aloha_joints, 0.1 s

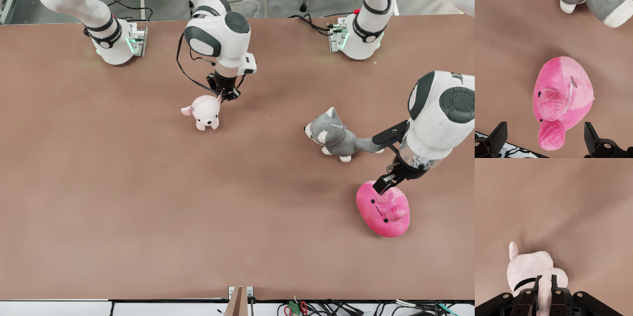R joints 40 23 21 -114 -19 125 -73, 308 -58 125, 4 -19 -98, 57 81 -14, 14. L joints 7 20 -19 -102 18 129 134, 677 446 248, 17 10 -98, -45 89 1, 89. Camera 875 27 1041, -34 -3 -94, 0 100 -3
[0.119, 0.342, -0.327, -1.782, 0.309, 2.252, 2.337, 1.00, 0.692, 0.393, 0.366, -1.994, -0.337, 2.179, -1.266, 0.16]

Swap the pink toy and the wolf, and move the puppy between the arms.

[0.127, 0.361, -0.327, -1.792, 0.314, 2.298, 2.358, 1.00, 0.692, 0.393, 0.366, -1.994, -0.337, 2.179, -1.266, 0.00]
